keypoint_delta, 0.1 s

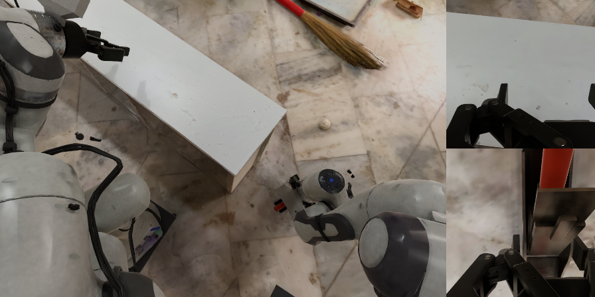R 294 1019 145, 1 100 2, -49 -1 87, 57. L -274 526 455, 35 74 57, 85 0 -53, 88. Camera 1035, 0 95 32, 100 0 0

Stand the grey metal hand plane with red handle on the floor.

R500496500516501472486501526 L500500500504500498496500502
